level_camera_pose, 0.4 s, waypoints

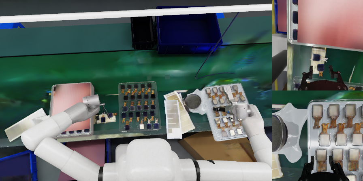R 569 1173 349, -5 94 35, 99 0 13, 42. L -254 1149 300, -9 100 -2, -24 0 97, 46. Camera 1271, 0 93 38, 100 0 0
R642793337495594535599500513042 L437787325491600498476500597046

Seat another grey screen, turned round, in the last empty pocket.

R642800338495594535599500514042
